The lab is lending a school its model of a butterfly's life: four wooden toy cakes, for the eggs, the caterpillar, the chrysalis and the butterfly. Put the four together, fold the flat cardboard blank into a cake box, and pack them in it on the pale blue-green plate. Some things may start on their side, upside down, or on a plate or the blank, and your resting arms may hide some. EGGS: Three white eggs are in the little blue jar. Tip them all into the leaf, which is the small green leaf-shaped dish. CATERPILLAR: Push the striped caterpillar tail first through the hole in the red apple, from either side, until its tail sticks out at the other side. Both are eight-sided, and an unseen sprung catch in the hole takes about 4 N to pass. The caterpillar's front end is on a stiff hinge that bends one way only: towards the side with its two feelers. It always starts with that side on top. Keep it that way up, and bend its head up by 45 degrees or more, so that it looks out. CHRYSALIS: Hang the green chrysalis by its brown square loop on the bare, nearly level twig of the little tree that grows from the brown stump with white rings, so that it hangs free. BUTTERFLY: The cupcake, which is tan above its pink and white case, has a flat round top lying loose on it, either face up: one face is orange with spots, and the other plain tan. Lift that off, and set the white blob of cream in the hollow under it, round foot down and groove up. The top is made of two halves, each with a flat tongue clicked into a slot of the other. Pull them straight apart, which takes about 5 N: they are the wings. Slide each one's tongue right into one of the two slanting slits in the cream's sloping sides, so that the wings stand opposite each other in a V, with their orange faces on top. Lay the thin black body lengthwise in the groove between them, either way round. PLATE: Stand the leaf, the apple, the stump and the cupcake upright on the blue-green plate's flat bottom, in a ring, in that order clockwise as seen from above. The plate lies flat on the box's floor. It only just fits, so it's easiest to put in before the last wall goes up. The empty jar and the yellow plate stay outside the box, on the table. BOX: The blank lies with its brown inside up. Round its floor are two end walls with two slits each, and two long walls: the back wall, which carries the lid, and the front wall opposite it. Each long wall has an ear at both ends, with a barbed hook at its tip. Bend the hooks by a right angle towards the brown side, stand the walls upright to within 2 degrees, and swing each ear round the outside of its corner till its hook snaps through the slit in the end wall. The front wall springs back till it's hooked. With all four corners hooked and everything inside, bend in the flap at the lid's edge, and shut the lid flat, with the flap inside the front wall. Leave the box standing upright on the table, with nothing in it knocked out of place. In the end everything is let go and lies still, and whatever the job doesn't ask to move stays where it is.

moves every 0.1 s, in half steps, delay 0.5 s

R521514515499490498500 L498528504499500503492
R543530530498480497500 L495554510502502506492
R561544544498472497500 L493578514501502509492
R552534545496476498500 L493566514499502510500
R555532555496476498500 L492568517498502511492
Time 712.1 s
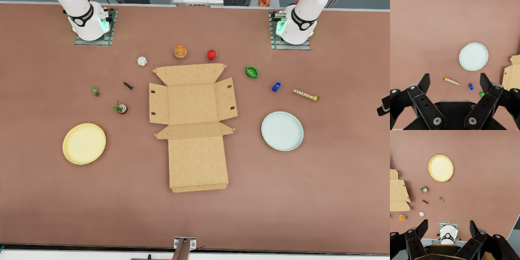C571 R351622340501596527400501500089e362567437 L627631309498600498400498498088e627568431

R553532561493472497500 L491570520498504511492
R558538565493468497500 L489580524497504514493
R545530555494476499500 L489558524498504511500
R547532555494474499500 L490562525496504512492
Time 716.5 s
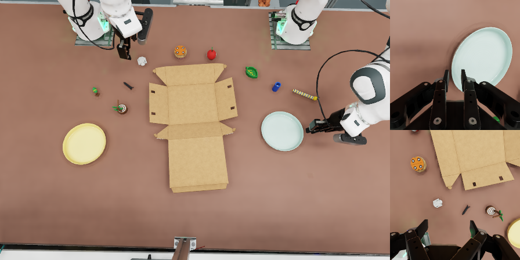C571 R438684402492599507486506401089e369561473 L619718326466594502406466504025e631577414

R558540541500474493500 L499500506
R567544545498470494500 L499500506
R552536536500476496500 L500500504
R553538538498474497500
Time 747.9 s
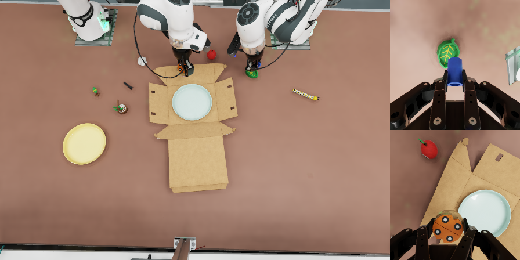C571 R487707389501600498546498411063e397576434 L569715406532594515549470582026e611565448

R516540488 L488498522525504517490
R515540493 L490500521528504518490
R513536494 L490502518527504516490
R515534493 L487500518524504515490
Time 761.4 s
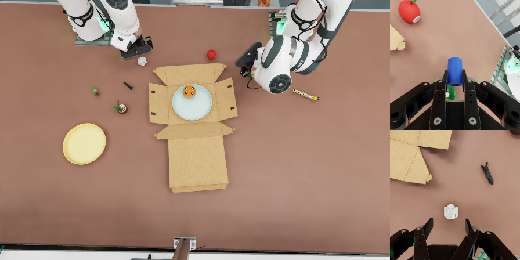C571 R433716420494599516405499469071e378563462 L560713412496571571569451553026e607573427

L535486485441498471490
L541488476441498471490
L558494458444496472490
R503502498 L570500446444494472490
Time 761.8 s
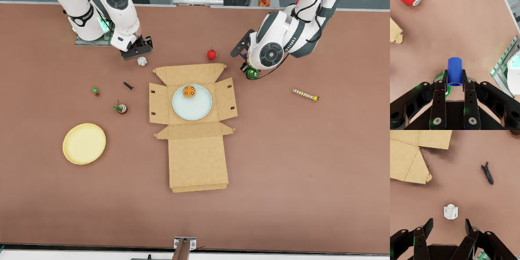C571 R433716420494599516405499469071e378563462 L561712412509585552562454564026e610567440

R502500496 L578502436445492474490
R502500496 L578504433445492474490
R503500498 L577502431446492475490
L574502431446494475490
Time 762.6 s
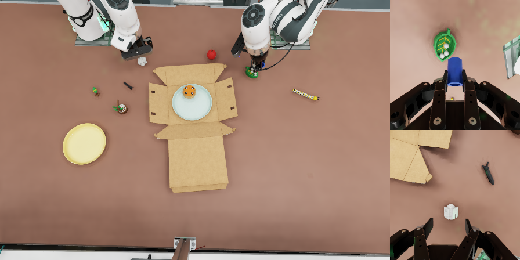C571 R434717420494598516405500469071e378563461 L579713398541591507546473585026e613564449

L544518457466496484490
L527532471476496489490
L512540478481498493490
L505540478485500495490
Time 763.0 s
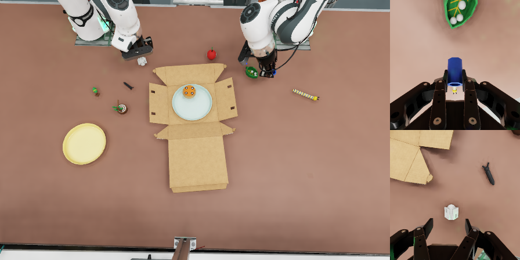C571 R434717420494598516405500469071e378563461 L591713388553584487540489591026e612565447

L500540481489502498490
L495536482492502498490
L494530483491502501490
L492526484492502503490
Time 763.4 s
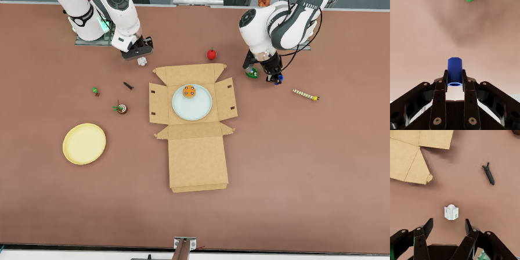C571 R434717420494598516405500469071e378563461 L596717385559578480537496593026e610566442

L491520487492502503490
L490520488492502503490
L490520488493502504490
L490520488493502504490
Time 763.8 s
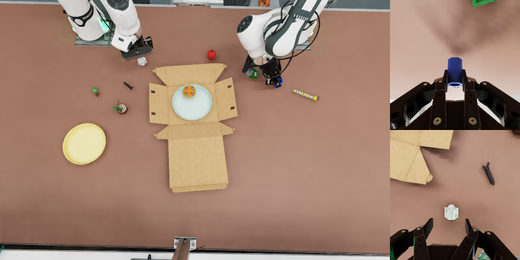C571 R434717420494598516405500469071e378563461 L597723384561577479537496593026e607569435

L490516488493504504490
L490512488493504504490
L488510489493504504490
L488510489493504504490
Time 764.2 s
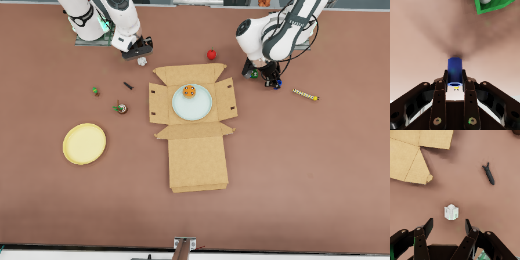C571 R434717420494598516405500469071e378563461 L597725384561576479536496593026e606570433

L488510489493502504490
L488510489493502504490
L488510493494502506490
L491510497496502505490
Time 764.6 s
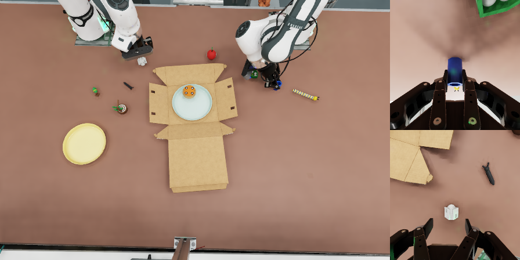C571 R434717420494598516405500469071e378563461 L598726384562576479536496593026e605571432

L491510501
L493510504
L494510506
L494510506
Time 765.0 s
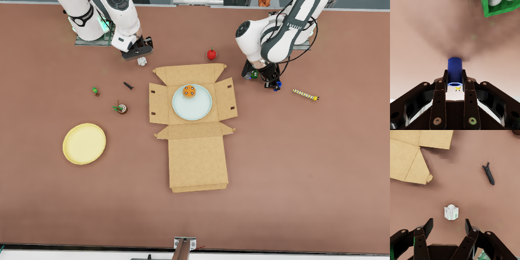C571 R434717420494598516405500469071e378563461 L597726382561576476537499593026e605571431

L494510506
L494510506
L494510506
L494510506
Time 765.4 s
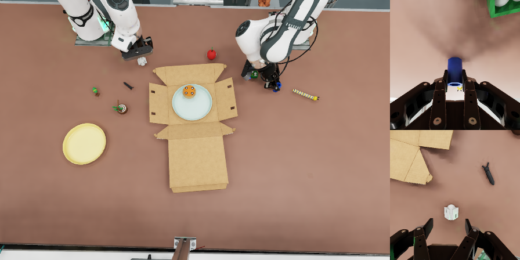C571 R434717420494598516405500469071e378563460 L597726382561576476537500593026e605571431

L494510506
L494510506
L494510506
L494510506
L494510506
L494510506
R498522504 L494510506502500503524
R497546507 L494510506502500503524
R496568512 L494510506502500503524
R493582519 L498506504501500502515
R493578519
R495568518 L499492498
R495544510 L491462501
R495524503 L483436506
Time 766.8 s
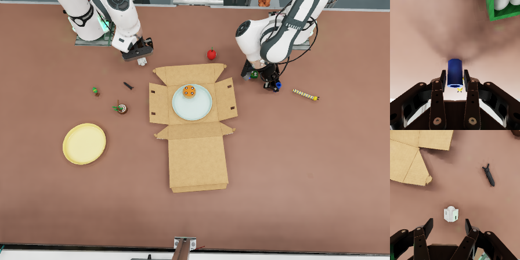C571 R434720420494599514405499469071e380564457 L596727382559577476537500593048e604571431

R496508498 L471414521504506507500
R496500493 L462398537510512512500
R496498493 L477408534509512511500
R494498494 L483426544513516520506
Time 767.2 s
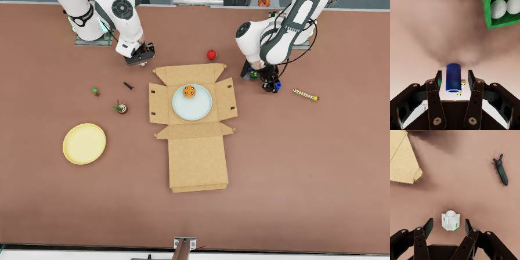C571 R433730423494599516405500468071e384567447 L596728383559577477537500593050e604571431

R495498496 L486450556520520528506
R496498498500498500460 L486468566526524533510
R498498501500498500460 L487474565527526538505
R498498501500498500460 L488478562525528539508
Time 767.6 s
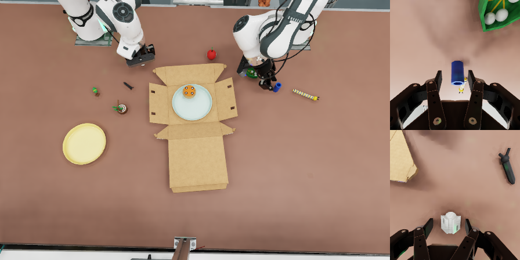C571 R433732423495598517405500469071e385568444 L588720383555580477540499592050e607568438

R499498503500498500472 L487478561525528539500
R499498503500498500486 L485478562523528540507
R499498503500498500487 L481478562523528540500
R500468500500498500487 L480480561523528540507
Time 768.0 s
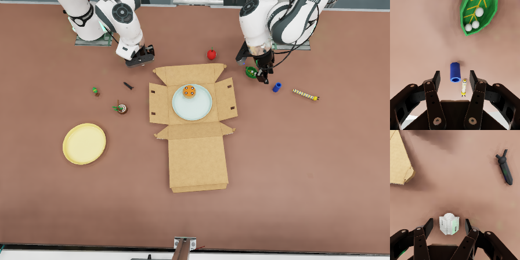C571 R433732422494598517405500469057e385568444 L582716390539590482549496587060e613564450

R499438498 L478480559521526541500
R499434498 L485482547515520531500
R508420483496498491490 L496484534507514519500
R515414471494496483490 L501486523502508511500
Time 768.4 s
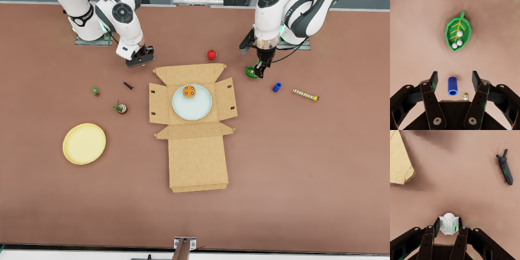C571 R433732423494598517405500469041e385567445 L577716399516598493562496578067e621562458

R513418468493496478490 L502486518501506509500
R516432454491494470490 L503488515501504509500
R519446440489494464490 L504488514500504507500
R509466451492496472490 L504488514502504506500
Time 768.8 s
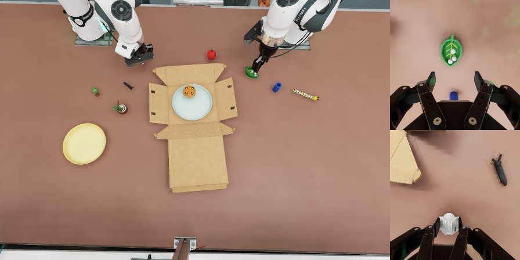C571 R434725421495599516405500468041e382565451 L574715403504600500569498573071e625562460

R514476444489496469490 L505488511500502504500
R524480437489494464490 L503488508
R522484453491496470490 L500490504
R525482443489496469490 L501494502
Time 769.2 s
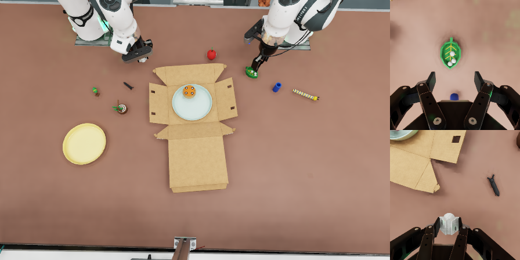C571 R438714414509599512408513464041e378563461 L574715404503600500569498572071e627562461

R536480434489494464490
R534484445491496470490
R534486435491496468490
R540488429491496463490
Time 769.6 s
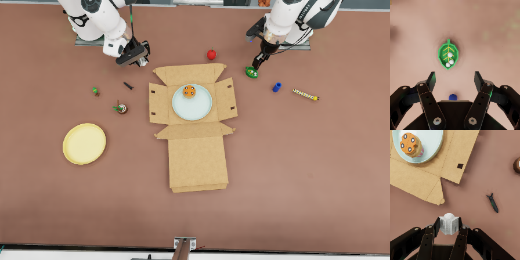C571 R440710404526596507413526459041e376562462 L574713405500600500570500571071e629562463

R535496444493496471490
R538494433494494468490
R542492425493494464490
R537494438495496470490 L498502497
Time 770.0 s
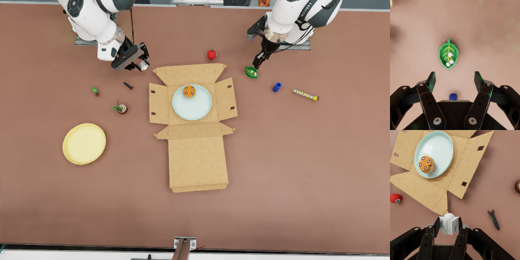C571 R444706395541591502420538454041e375562460 L574713405500600500570501571071e630562464

R532494432494496468490 L498502497
R532494435494498468490 L497502495
R531494437494498468490 L497502495
R521500448497500476490 L498502497
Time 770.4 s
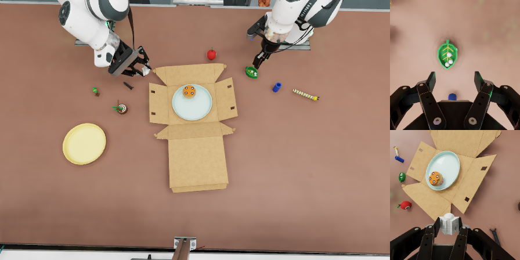C571 R448703388554584500427546449041e376563456 L574713406500600500570500571071e630562464

R519502452499500479490 L498504497
R521502458497500481490 L501504497
R522500460497500481490 L501504497
R518502462498502482490 L502504499
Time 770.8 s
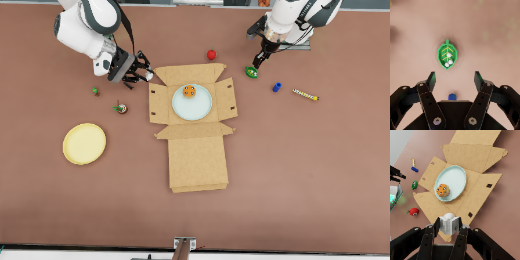C571 R452700379566575498438554443041e377564450 L574713406500600500570500571071e630562464

R515502464499502484490
R513502465499502484490
R512502466499504484490
R512504466497504485490
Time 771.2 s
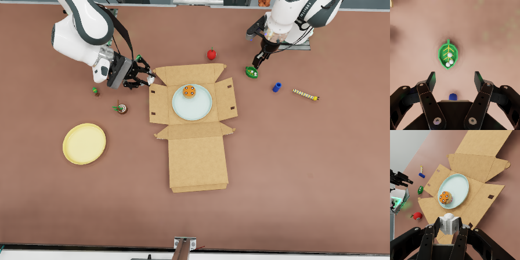C571 R455699375572569498443557441041e377565446 L574713405500600500570499571071e629562464

R509506470499504487490
R508508476501504490490
R507508481502504492490
R505508482501504494490
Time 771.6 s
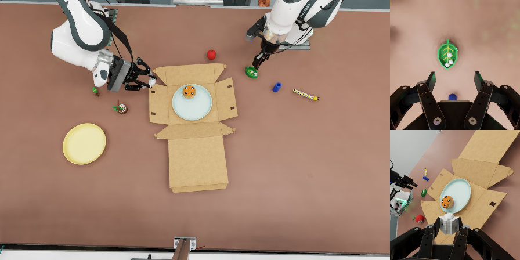C571 R456698372576565499447560439041e377566444 L574714405501600501570499571071e629562463

R505508485501504494490
R505508485501504494490
R504508488501504494490
R503508491
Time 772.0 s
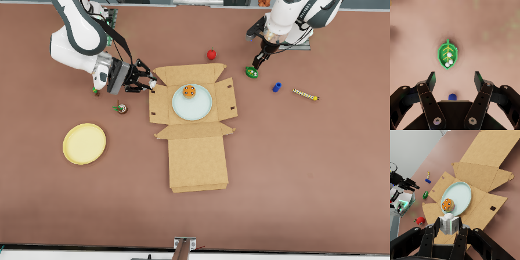C571 R456698371577564499449560439041e377566442 L574714405501600501570499571071e629562463

R502506496
R504502500
R504498502
R502494503
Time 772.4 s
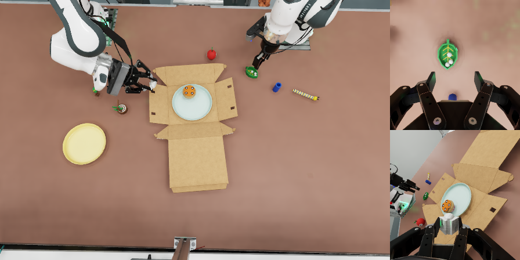C571 R457698369578562498449562440041e378567441 L574714405501600501570499571071e629562463

R499496503
R497496502
R497496502
R497496502
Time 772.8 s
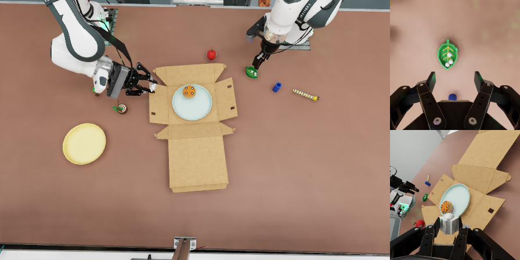C571 R457699368579561498450562440041e378568439 L574714405501600501570499571071e629562463

R497496502
R497496502
R497496502
R497496502
R497496502
R497498502
R498500504
R496502505
R498502504
hold
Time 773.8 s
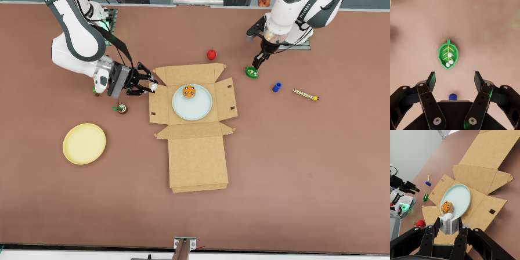C571 R457699368579561497450562440041e378568439 L574714405501600500570499571071e629562463

hold
hold
hold
L484516501498502501500
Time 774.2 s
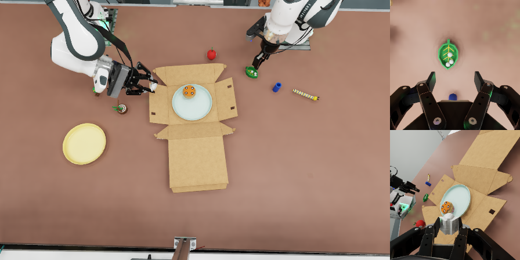C571 R457699369579562497450562440041e378567440 L574714405501600500570499571071e629562463

L466534503498506501500
L456560505500506500500
L450584508503506498500
L461594506505504497500
L471594502507504496500
L479584497507502496500
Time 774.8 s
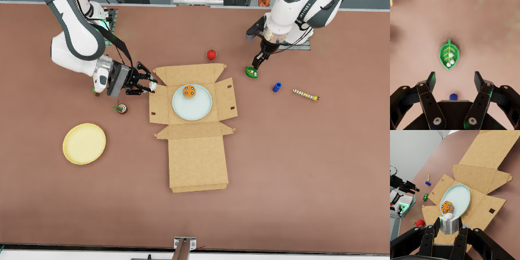C571 R457699369579562497449562440041e378567440 L573713405499600499571502571071e627562462

L485572495506502494500
L487550494504502495500
L490532492
L492520491
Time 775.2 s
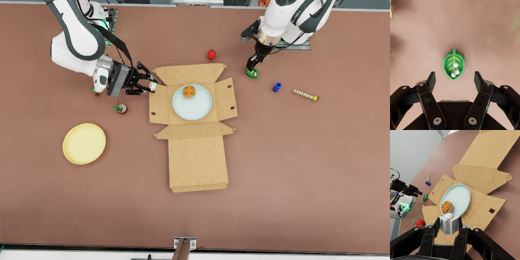C571 R457699369579562497449562440041e378567440 L568724406498600498572503569071e617563453

L493514493
L496512493
L497512495
L497514495
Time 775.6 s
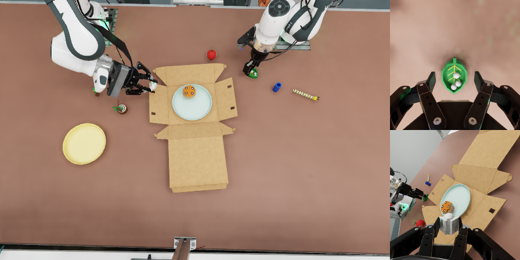C571 R457699369579562497449562440041e378567440 L567730407499600500572501569071e610565446

L498512497
L497510499
L498506501
L498500501500500500461
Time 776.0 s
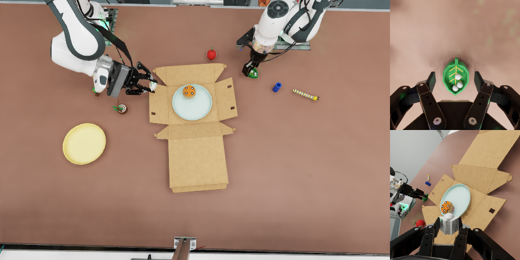C571 R457699369579562497449562440041e378567440 L567730406499600499572501569071e609566444

L500498500498500501461
L502496499498500501462
L502496499498500501478
L503496501501500502486
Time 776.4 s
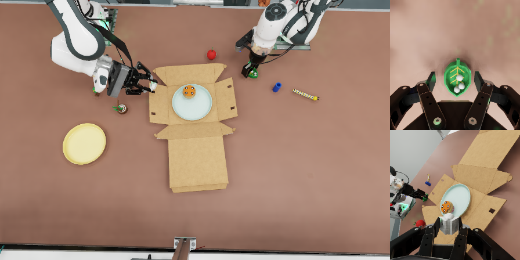C571 R457699369579562497449562440041e378567440 L566732406501600500573499569071e607567443

L502496503501500502486
L502496503501500502486
L502496503
L504496502
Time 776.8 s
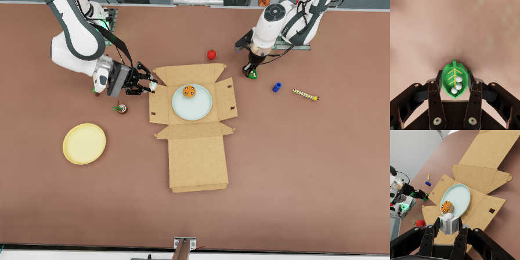C571 R457699369579562497449562440041e378567440 L566732405501600500573500569047e607567442

L504496500
L504496500
L504462500
L504430502
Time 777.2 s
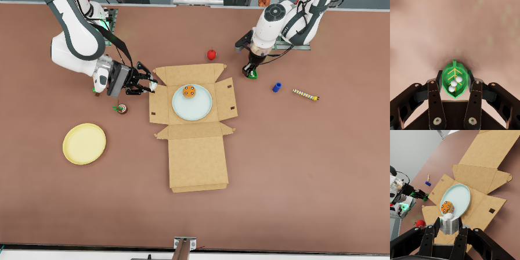C571 R457699369579562497449562440041e378567440 L566732406500600500572500569047e607567442

L493402497499488498490
L485382491499476498490
L472398482497462499490
L463424476497452499490
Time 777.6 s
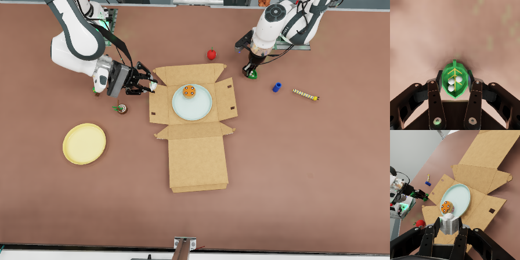C571 R457699369579562497449562440041e378567440 L566732405500600501572500569047e608566444

L457456473499446498490
L451480472502444496490
L449494469505442497490
L445500466505442497490
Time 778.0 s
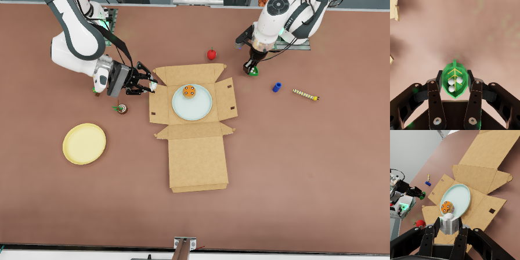C571 R457699369579562497449562440041e378567440 L564719404499600500567500574047e615564452

L444508465507442496490
L442512466507442496490
L441514464506442494490
L441512464506442494490
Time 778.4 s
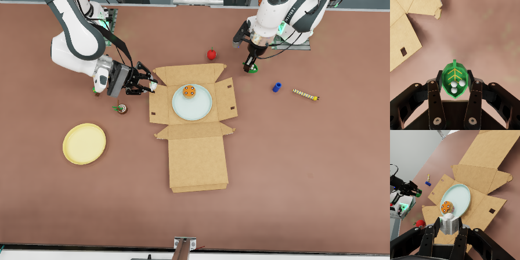C571 R457699369579562497449562440041e378567440 L558712399498600498543503590047e618563456

L443512463506444494490
L444512460505444492490
L445512459505444492490
L447512458503444493490
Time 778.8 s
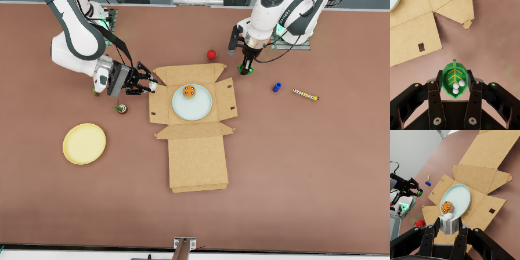C571 R457699369579562497449562440041e378567440 L552712396497600498519502598047e615563453

L446512456503446493490
L447512458502446492490
L447512458502446492490
L445512459502446492490
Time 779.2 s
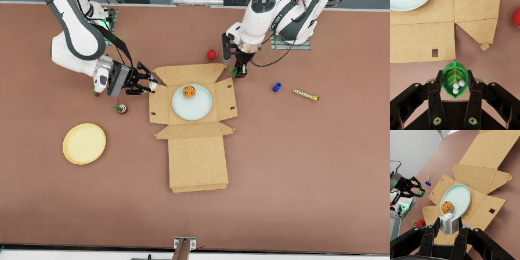C571 R457699369579562497449562440041e378567440 L543712391497600500488500599047e610565447

L445514459502446492490
L445514459501444490490
L449514457501444490490
L448514455501444490490
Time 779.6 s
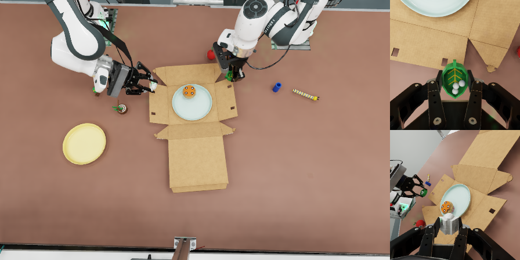C571 R457699369579562497449562440041e378567440 L537711387496600500465499594047e607567444

L449514454501446490490
L451516453501446490490
L451516453501444490490
L449516454501444490490
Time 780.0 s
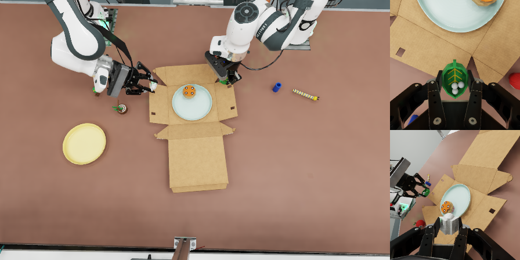C571 R457699369579562497449562440041e378567440 L530711383496600500441497581047e603569439

L449516454501444490490
L449516457501444490490
L449516457501444490490
L449516457501444490490
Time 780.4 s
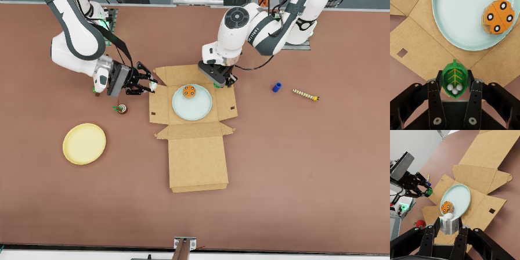C571 R457699369579562497449562440041e378567440 L523711378496600500422497562047e599572436

L449522457502444492490
L454524461502448492490
L461526468502456492490
L470532476502468492490
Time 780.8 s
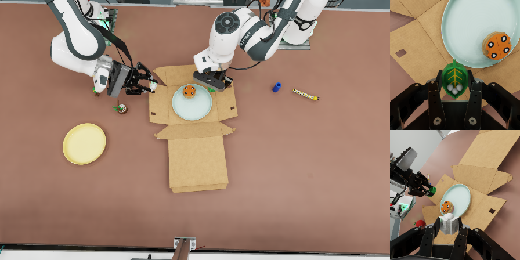C571 R457699369579562497449562440041e378567440 L515710373497600500407497536047e594575432

L479536482502478492490
L487538487500484493490
L490536488500486493490
L490534488500486493490
